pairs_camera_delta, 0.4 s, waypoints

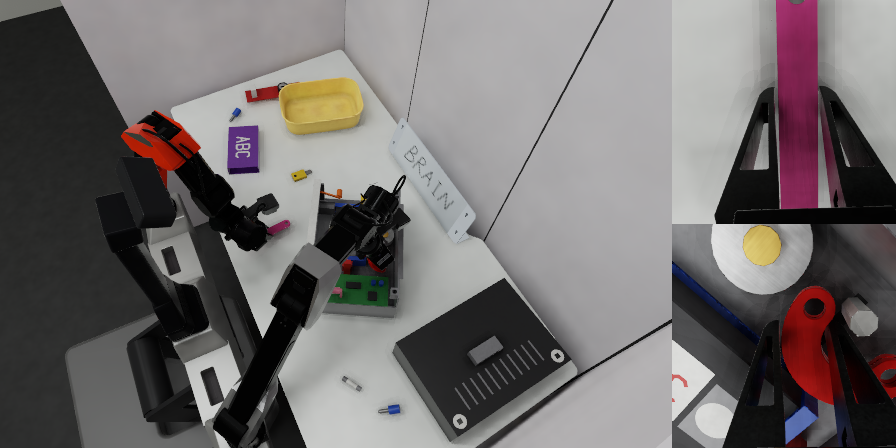R 94 64 1205, 24 19 95, 62 73 -30, 21. L -184 23 1298, 46 16 87, 52 75 -41, 21. Camera 1157, 0 -51 -86

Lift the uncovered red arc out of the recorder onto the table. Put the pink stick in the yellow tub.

R: position x=-60 y=-52 z=-45 rotation rx=+1.2 ry=-4.2 rz=-12.4 grip=-21 | L: position x=+44 y=-131 z=+14 rotation rx=+6.8 ry=-1.2 rz=-0.5 grip=-21
